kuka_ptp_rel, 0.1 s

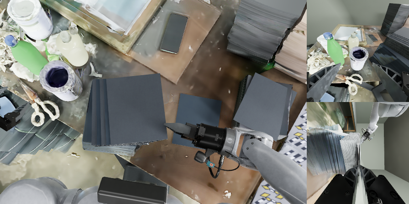R joints 16 1 -56 -131 -47 -30 -34, 235 -47 248, 14 99 0, -1 0 100, 1. L joints -1 56 6 -128 -63 24 -45, 245 395 242, 74 -33 -59, -38 -92 3, 83. Camera 109 -26 1010, 24 4 -97, 16 -99 0

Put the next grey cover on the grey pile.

R: PTP_REL {A1 0.92, A2 2.98, A3 1.34, A4 -0.61, A5 0.90, A6 -2.84, A7 2.06}
R: GRIP(0.0)
